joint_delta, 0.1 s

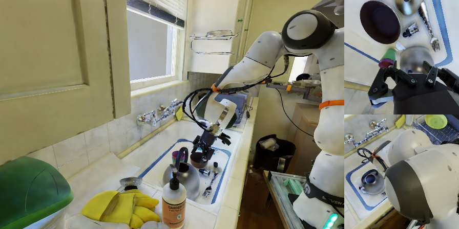R joints -51 21 24 -140 68 165 -129, 458 -215 122, 40 19 -90, -55 83 -6, 88. Camera 416 559 636, 21 -92 -33, -97 -24 3

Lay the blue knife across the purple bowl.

R536480473462490572630499
